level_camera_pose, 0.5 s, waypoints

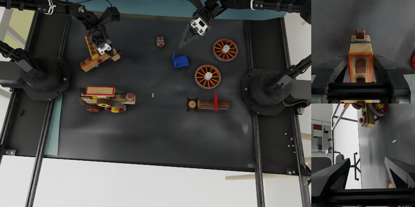R 94 608 389, -70 41 -59, 6 85 52, 54. L -187 745 443, 36 91 -21, 37 -35 -86, 31. Camera 811, 1 96 27, 100 -1 0
R523652347430541441506585552054 L453686361536591479537465414031

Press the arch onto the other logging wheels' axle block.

R524652348430541441507585551054 L453691361536591479537465414000
